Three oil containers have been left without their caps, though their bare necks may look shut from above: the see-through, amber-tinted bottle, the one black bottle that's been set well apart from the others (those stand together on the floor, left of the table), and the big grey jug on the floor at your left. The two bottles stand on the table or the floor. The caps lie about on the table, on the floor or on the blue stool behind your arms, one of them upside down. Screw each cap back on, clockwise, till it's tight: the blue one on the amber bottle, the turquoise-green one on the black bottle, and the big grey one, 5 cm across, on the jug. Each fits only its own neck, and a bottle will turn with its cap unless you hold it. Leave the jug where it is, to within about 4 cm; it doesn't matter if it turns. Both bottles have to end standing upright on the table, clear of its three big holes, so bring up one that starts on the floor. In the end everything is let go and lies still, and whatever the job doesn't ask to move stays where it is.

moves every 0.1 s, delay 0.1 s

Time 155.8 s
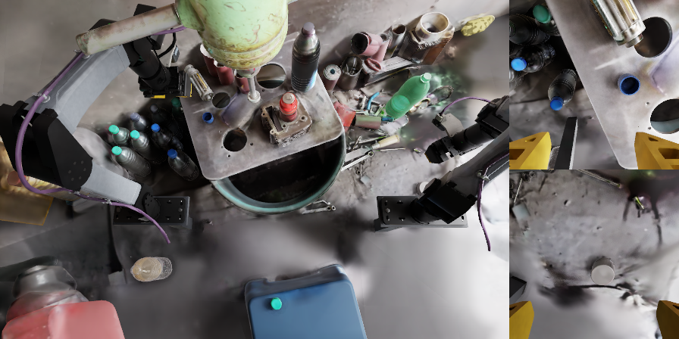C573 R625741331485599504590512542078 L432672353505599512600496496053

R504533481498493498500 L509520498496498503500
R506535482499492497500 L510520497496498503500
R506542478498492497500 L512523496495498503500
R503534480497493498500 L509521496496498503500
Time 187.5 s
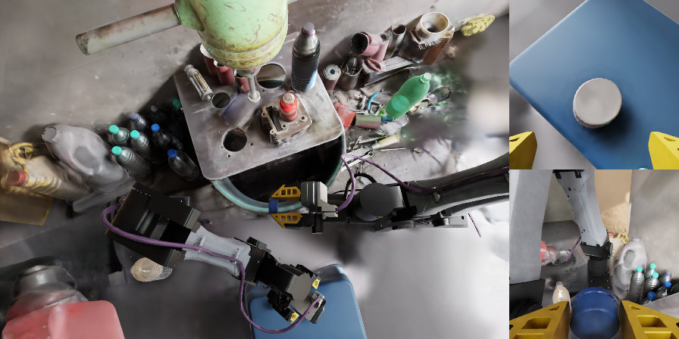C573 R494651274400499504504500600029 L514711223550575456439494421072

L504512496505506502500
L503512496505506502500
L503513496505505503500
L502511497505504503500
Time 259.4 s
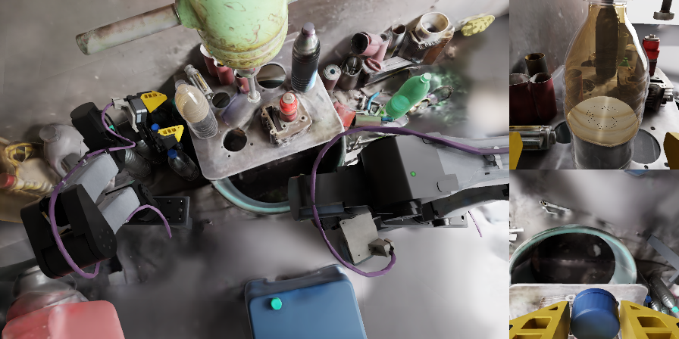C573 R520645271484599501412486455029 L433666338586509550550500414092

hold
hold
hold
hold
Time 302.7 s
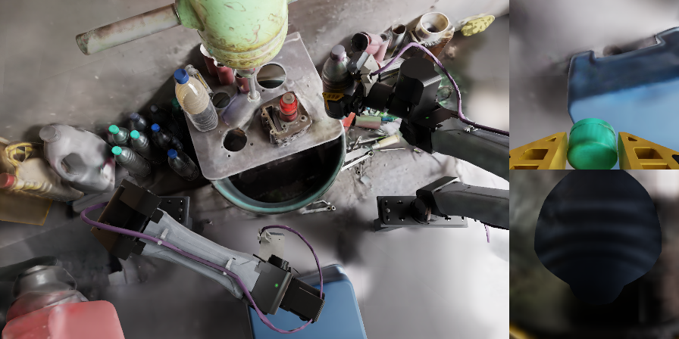C573 R529659349419524553553494585068 L491691240495600500600505494030

R486455463510489511490 L487466526501493498490
R485458455508489512490 L486463530501492498490
R481457453509488513490 L486458533501491497490
R479457456510488514490 L485457534501491496490
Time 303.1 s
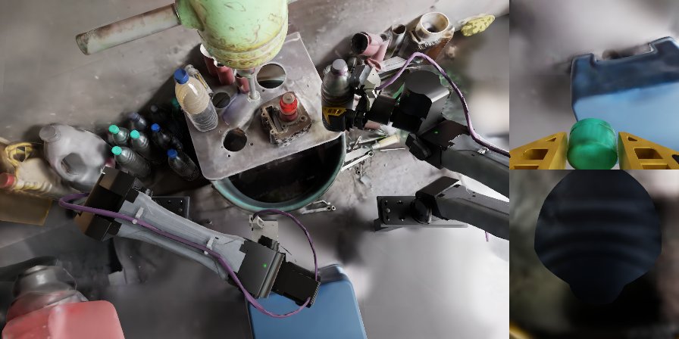C573 R527656337414522545546497589068 L489682246497600499600503499030

R479458461510489515490 L485458533501491496490
R478466466508490514490 L486458532501491495490
R475469469508491513490 L487457532501492494490
R473469471509492514490 L489456531501492493490
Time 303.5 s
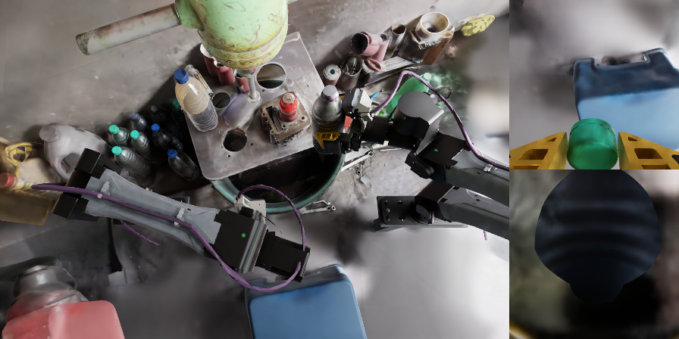C573 R520658322408522532533502594068 L485670254499600499600501507030

R472471475510492514490 L490455531501493491490
R471473480509493514490 L489456531502493491490
R470475483509494514490 L488457532502494491490
R476465491510497516490 L491468524503496493490
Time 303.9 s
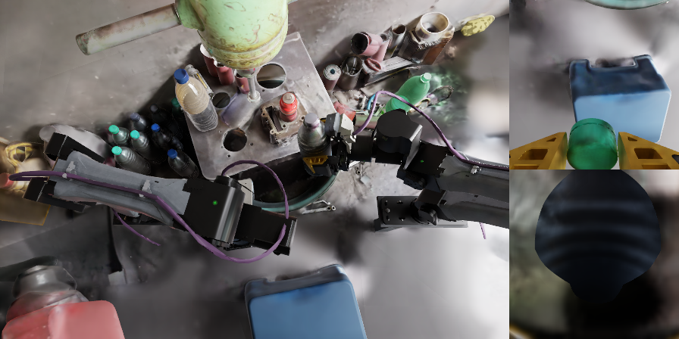C573 R513666311406527520522506597068 L482659262505600497599495515030

R476464491511497517490 L491471523503496493490
R473465490511497517490 L490471523503497493490
R468472486510495516490 L490467526503496491490
R474469489509496516490 L492470523503497491490
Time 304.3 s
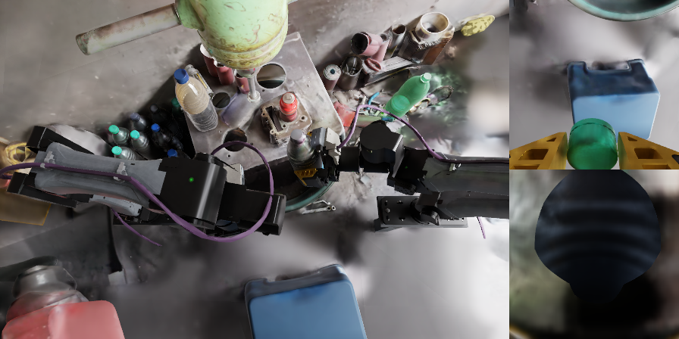C573 R508673305406532514517506598068 L480652267508600498598492518030

R474469490508497517490 L494479515503498493490
R471468489508497518490 L496488510503499495490
R465474484508496517490 L499493508503499496490
R470469488507497518490 L500493508503499495490
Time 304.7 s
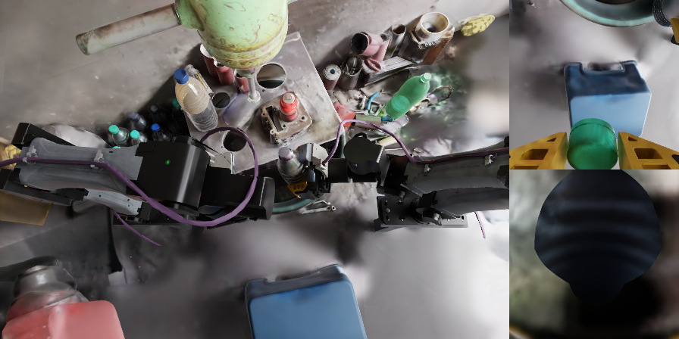C573 R504682299408537508511506599068 L478647270511599498597489520030

R467465488507498519490 L501493508503499495490
R462461487508498521490 L501493508503499495490
R456464481507497521490 L501493507502499495490
R459459487506497522490 L501494505501499496490
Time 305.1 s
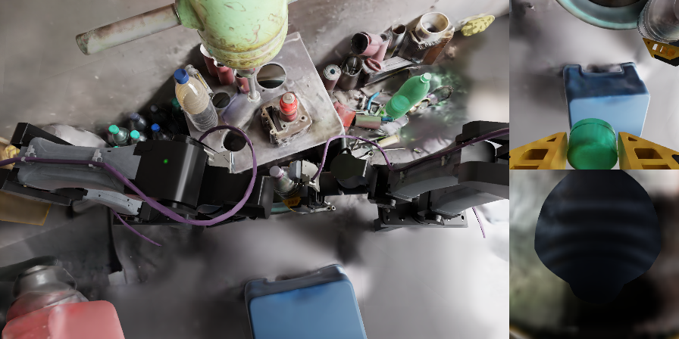C573 R500691292410543504506505600068 L477646271512599500597488520030

R454452487506498525490 L501497502
R449447485506499527490 L502500500
R453445487505499527490 L503501499
R455448485504498526490 L503501499
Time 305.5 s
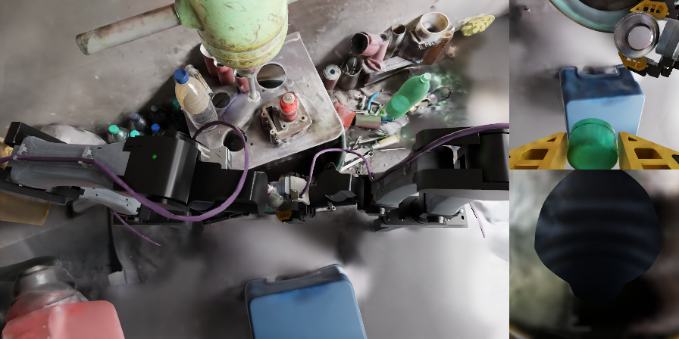C573 R496695286411545501502503600068 L477645272515599501597485521030

R461448491503500525490 L502501499
R460451488502499524490 L502501499
R462451485502498524490 L502501499
R463450486501498524490 L502501499
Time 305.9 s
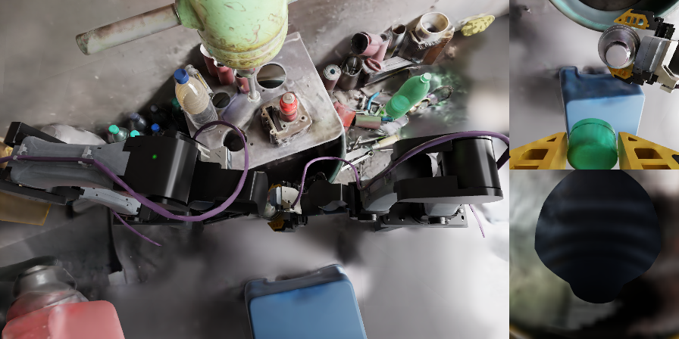C573 R490697280410543498498501600068 L477645272515599501597485521030

R465450488501499523490 L502501499
R468450490500499523490 L501501499
R469451491500499522490
R470451492500499522490
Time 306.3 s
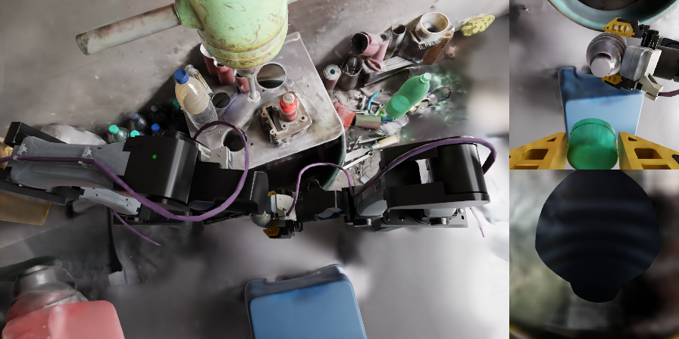C573 R487697275409541495495500600068 L477645272516599501597485521030

R470451491500499522490
R470451491500499522490
R471451491500500522490
R472450494500500522490
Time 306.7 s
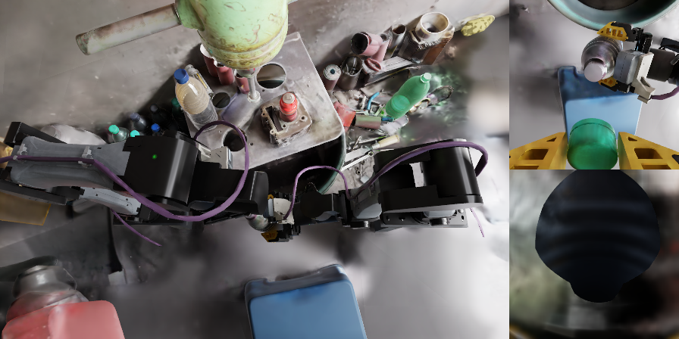C573 R485698273409542494493500600068 L477645272516599501597484521030

R473448496499501522490
R474448498499501523490
R474448498499501522490
R475448498499501522490
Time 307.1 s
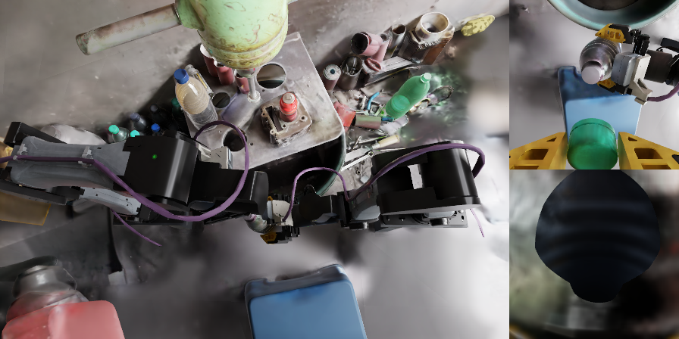C573 R485699273409541493493500600068 L477645272516599501597484521030

R475448498499500522490
R478451498499500521490
R483458498500500518490
R490467498500500514490
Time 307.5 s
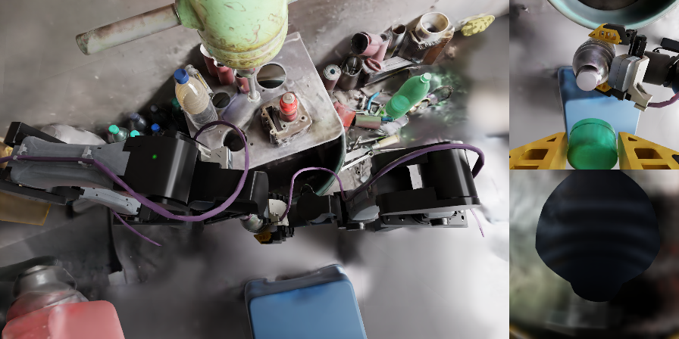C573 R480693272406534494493500600068 L477645272516599501597484521030

R493474499500500511490
R495479500500500509490
R496483501500500507490
R498487501500500505490
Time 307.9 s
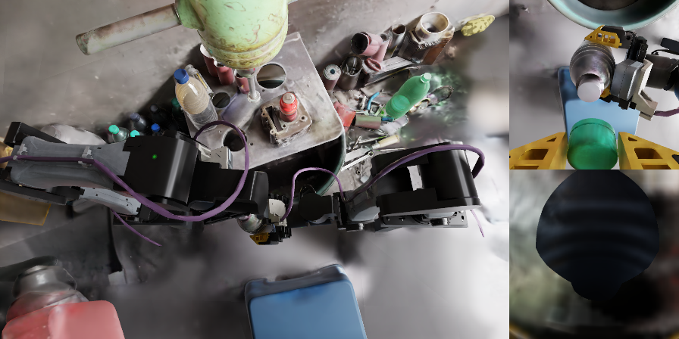C573 R479689271404528493493500600068 L477645272516599501597484521030

R499492501
R499495501
R500496501
R500497501
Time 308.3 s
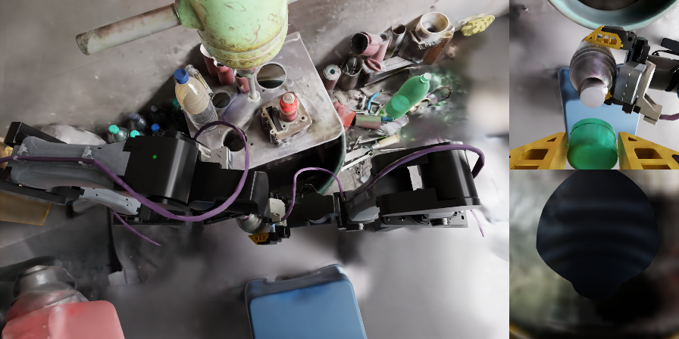C573 R478687271403524493493500600068 L477645272516599501597485521030

R500498501
hold
hold
hold
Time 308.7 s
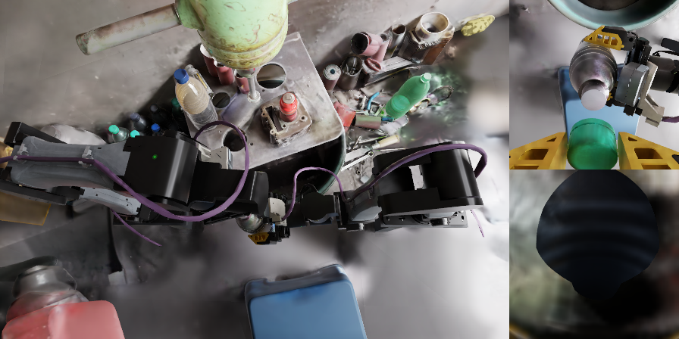C573 R478686271403523493493500600068 L477645272516599501597485521030

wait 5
L501508500
L502515500
L504521499
L507519499
L508512499499500496490
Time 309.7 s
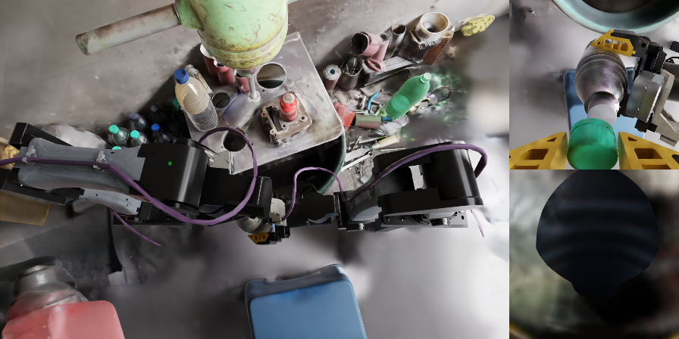C573 R478686271403523493493500600068 L477650272511599501597488520030

L508508499499500495490
L507506500499500495490
L504506500499500497490
L501504501
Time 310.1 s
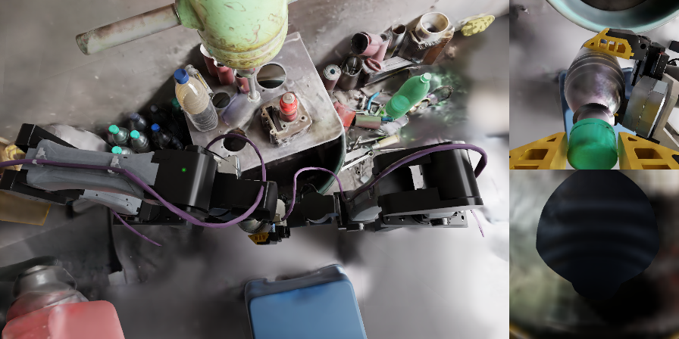C573 R478686271403523493493500600068 L479656272513599501597487521030

L501502501
L501503501
L502504501
R499496500 L503503501
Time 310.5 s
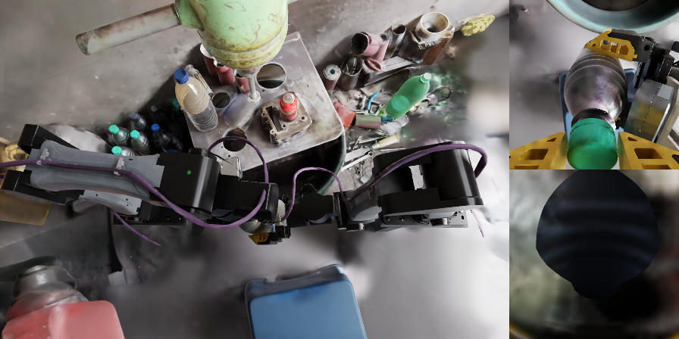C573 R479687271404525493493500600068 L479659272512599501597488521030

R499494500 L503501501500500497490
R498492500500500504490 L503499501500500497490
R498491500500500504490 L503498501500500497490
R498491500500500504490 L503498501
R498491500500500504490 L503499501
R498491500500500504490 L503499501
R498491500500500504490 L503498501
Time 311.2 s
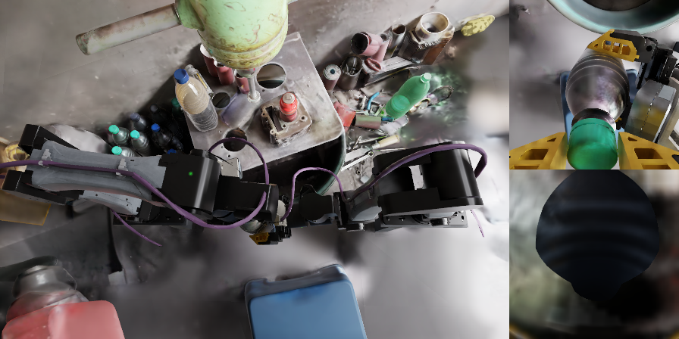C573 R479688271404527493493500600068 L479660272512599501597488521030

R498492500500500504490 L502498501
R498491500500500504490 L502498501
R498492500500500504490 L502499501
R498492500500500504490 L502499501
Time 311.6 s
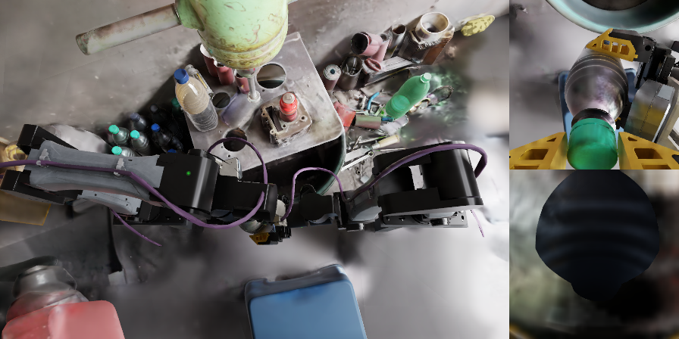C573 R479688271404527493493500600068 L479660272513599501597487521030

R498493500500500503490 L502500501
R499493500500500503490 L502500501
R498493500500500503490 L502500501
R499493500500500503490
R499493500500500503490
R499493500500500503490
R499493499500500503490
R499493500500500503490
R498493500500500503490
R499493500500500503490
R499493500500500503490 L502500500501508499506
R499493500500500503490 L503500500503516500500
R498493500500500503490 L503500500505533500500
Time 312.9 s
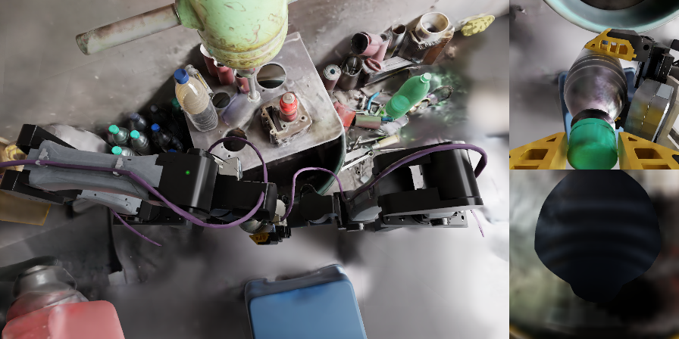C573 R479688271404526493493500600068 L479660272514599501598486517030

R499493500500500503490 L503500500508547500500
R499494500 L503500500510557500500
R499495500 L502500500511562500500
R499497500 L501500500511564500500
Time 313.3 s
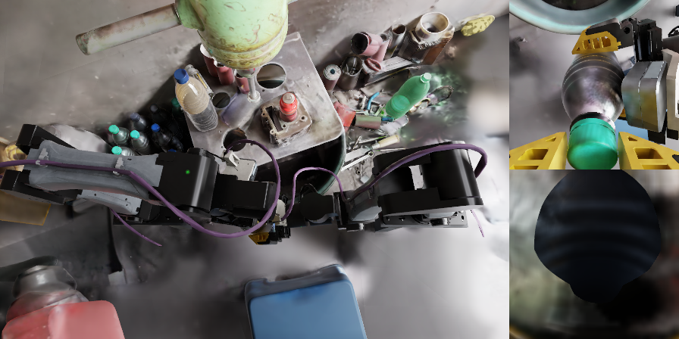C573 R478687272403524493493500600068 L480659272515599501596486475030

L501500500512566501500
L500500500512567501500
L500500500512567501500
L500500500512567501500
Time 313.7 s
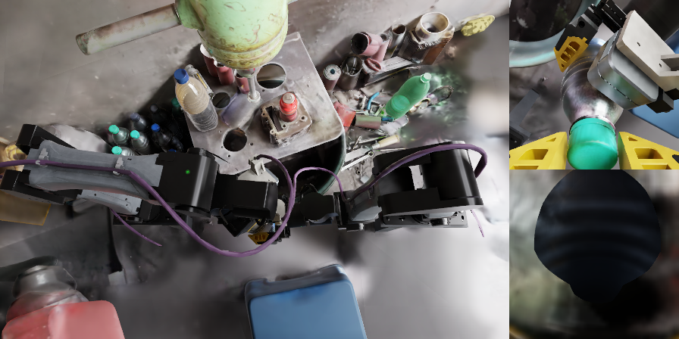C573 R478686272403524493493500600068 L480659272515599500568490428030

L500500500513567501500
L500500500513568501500
L500500500513568501500
L500500499513569500500
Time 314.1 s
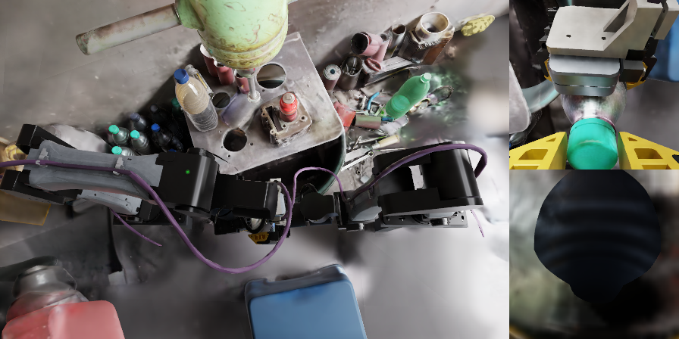C573 R478686272403524494494500600068 L480659272515599500505500400030

L500500499513570500500
R500500496 L499500498513573501500
R500500493499496500490 L499500497513576501500
R500500491498495500490 L499500495513578501500
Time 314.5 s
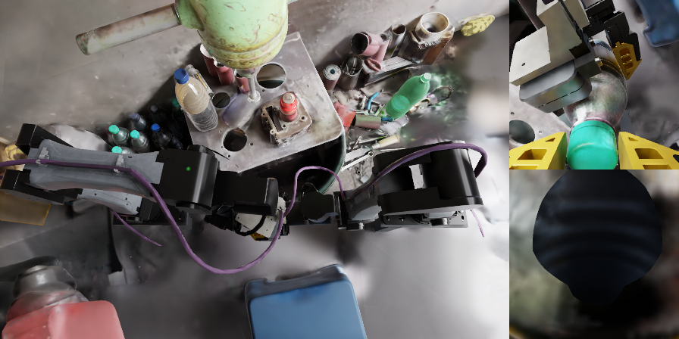C573 R478686274403524499498499600068 L480659274516599501451509413030

R500500491499495500490 L498500495514578501500
R500500490499495500490 L497500496514577501500
R500500490499495500490 L497500496514579501500
R500500489499495500490 L497500496515580501500
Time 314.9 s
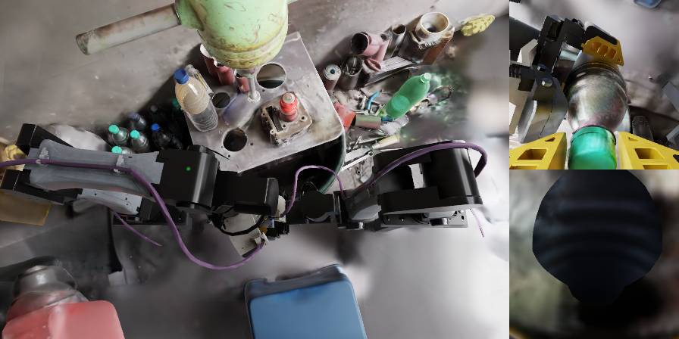C573 R478686275403524499499500600068 L481659273516599500413514453031

R500500491500495500490 L498500498515578500500
R500500492501496500490 L498494498512561500500
R500500492501496500490 L499489498509543499500
R500500494502497500490 L500488500506525498500
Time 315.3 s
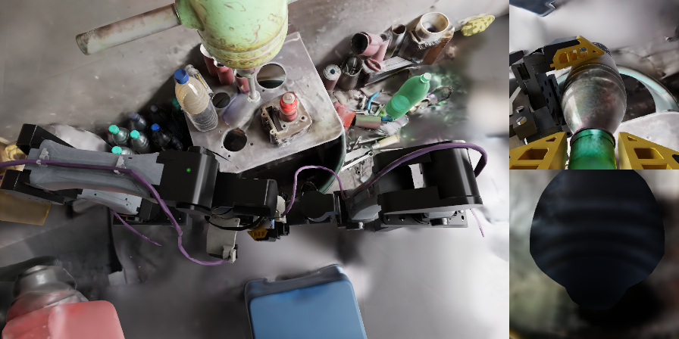C573 R478686274403523496496502600068 L479660272514599498403514519030

R500501496 L500489500505517498500
R500502497 L500490500504513498500
R500502497 L500490500504511499500
R501502497 L500490500504510499500
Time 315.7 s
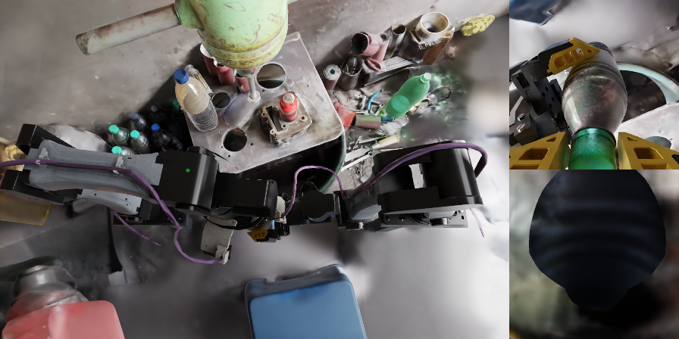C573 R478686273403523495495502600068 L479659272514599498405514529030

R501502497 L500490500504509498500
R501504498 L500492501504508499500
R501506498 L500494502503506499500
R501507499501500497490 L500495503503505499500
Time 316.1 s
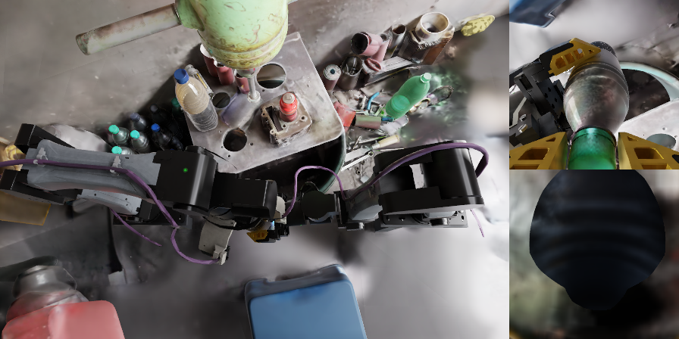C573 R478684273402521495495501600068 L480658272515599498407515533030

R502509499501500496490 L499497503503503500500
R502510499500500496490 L499498503503502500500
R502510499500500496490 L500499503
R502511500500500496490 L501499504
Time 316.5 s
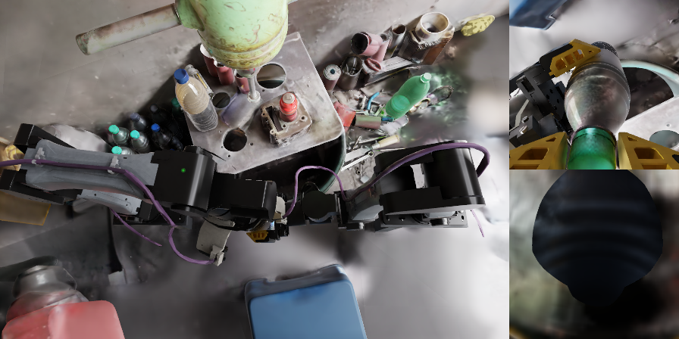C573 R478683273402520495495500600068 L480657271515599498408515537030

R502511500499500496490 L501500503
R502511500499500496490 L501500503
R502511499499500496490 L501500503
R502511499499500496490 L501500502
R502510499499500496490 L501500502
R502510500499500496490 L501500502
R502510499499500496490 L501500502
R502510499499500496490 L500500502
R502510499499500496490 L500500502
R502510500499500496490 L500500502
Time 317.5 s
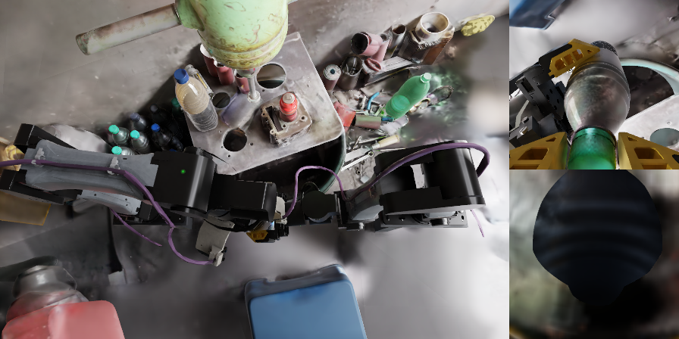C573 R478683273402519495495500600068 L480657271515599499409514539030

R502510500500500496490
R502509500500500496490
R502509500500500496490
R502509500500500496490
R502509500500500496490
R502509500500500497490
R502509500500500497490
R502509500500500497490
R502508500500500497490
R502509500500500497490 L500500501500499500520
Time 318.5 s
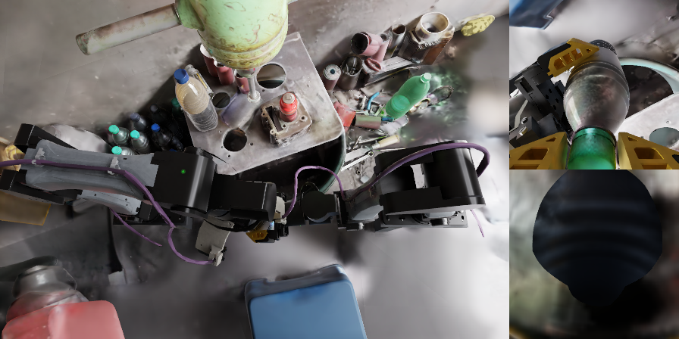C573 R477683273402520495495500600068 L479657272515599499409514539030

R502509500500500497490 L500500501500499500520
R502506503 L500500498498498500513
R497487524500510506490 L495504486491498502500
R491470536500515512490 L493505483489499503500
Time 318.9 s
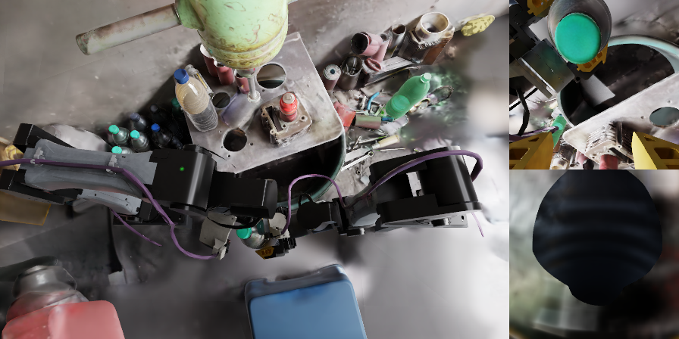C573 R481693263408534481480502598068 L481656277518598509409513540049

R491468534500515514490 L493505482489499504500
R491468525500513513490 L491499483490500503500
R492468516500510513490 L489492484490500503500
R493471511500508512490 L482485488491501500500
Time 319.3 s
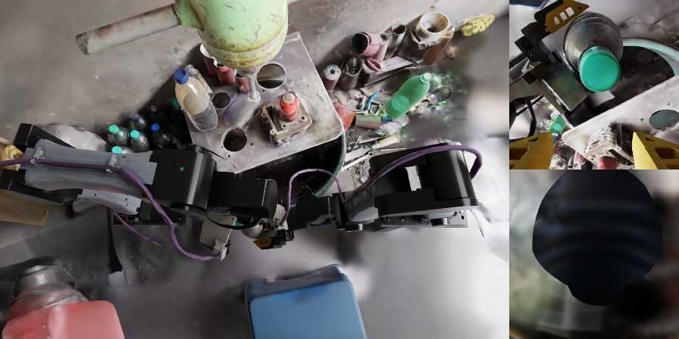C573 R480693269406533487487501599068 L481656276518598508409514538050

R494473508500506511490 L474478490491501496500
R503480512499504507490 L462477492491501492500
R513488516498502501490 L453481494491502489500
R523494525497502497490 L452493494491502491500
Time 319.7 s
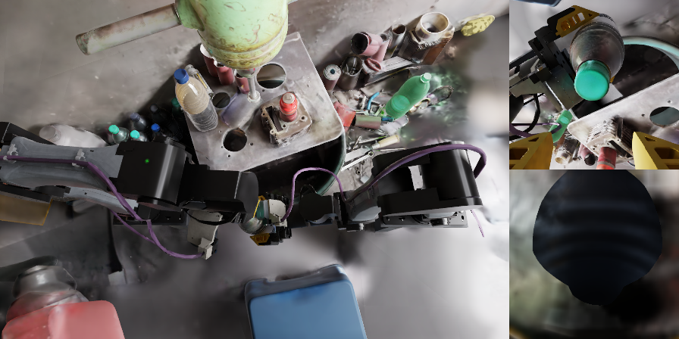C573 R480688272404527493493500600068 L476649276529596506410524537050

R528499530497503494490 L459498493492503491500
R527505523496501492490 L469502492492503493500
R527507518496499491490 L481504490493503496500
R528506516496498491490 L490503490493503498500
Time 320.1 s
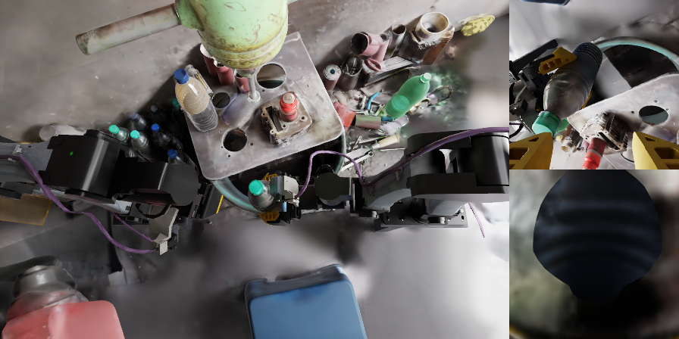C573 R486682285403524503503501600068 L462646277540592504414536537050

R530504519496499492490 L495504489494503499500
R529498519497500494490 L497505489494503500500
R526495516498500495490 L498504488494503500500
R524493514498500496490 L500502488494503500500
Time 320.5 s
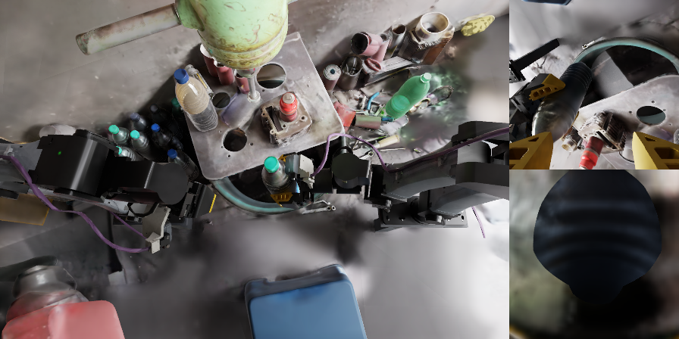C573 R495676295403523510511503599068 L460646278542591503415537537050

R517502505498497495490 L501503488494503500500
R516501505499498495490 L501503489494502500500
R517500505499498495490 L501503489494502500500
R520493509500500497490 L500502489494503500500
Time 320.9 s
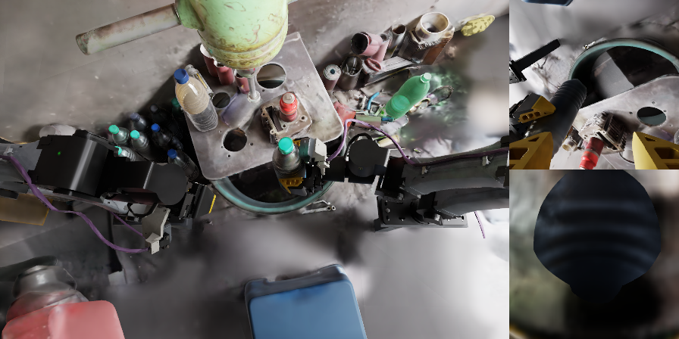C573 R500668302403518516517504599068 L460646277542591503415538537050

R514495506500499497490 L500501491496502500500
R514495506500499497490 L500500495497501500500
R516497507500499497490 L500500498
R520492511500501498490
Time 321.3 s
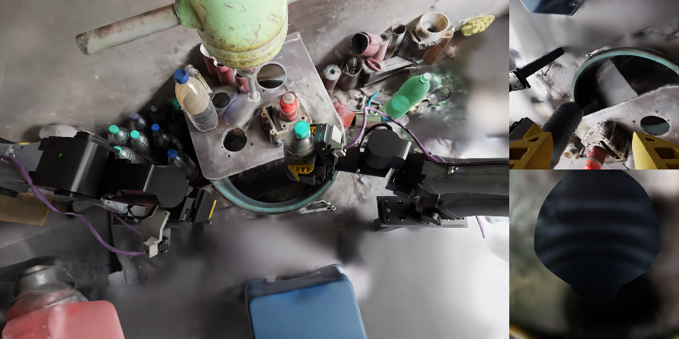C573 R505660307403512522522503597068 L460647275542591498416540537050

R514496507
R513497507499500497490
R515498510499501496490
R519493516499504498490
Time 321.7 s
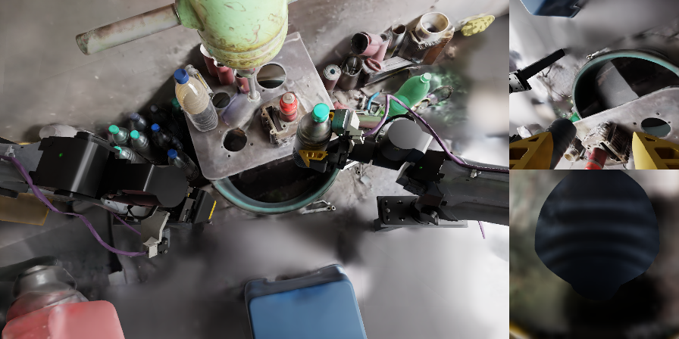C573 R513652314405506530530502595068 L460647274542591497416540537050

R513494511
R511494513499502498490
R512495517498502497490
R516490525499505498490
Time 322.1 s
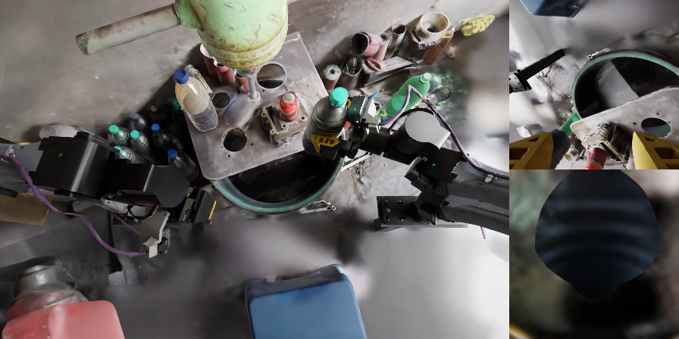C573 R519648320408502539539501592068 L460647274542591497416540537050

R511487519499503499490
R506483520501502500490
R505481525502503500490
R508480534502505500490
